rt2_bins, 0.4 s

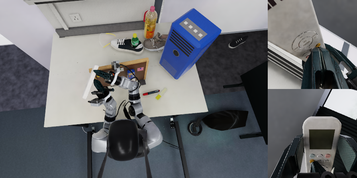R 328 128 399, 24 81 54, 45 40 -80, 47. L 285 129 383, 50 29 82, -24 -86 45, 0. Camera 28 -39 1004, 31 -2 -95, -7 -100 -1

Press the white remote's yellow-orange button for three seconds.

0 129 128 129 129 129 127 246 128 128 128 128 128 128 255
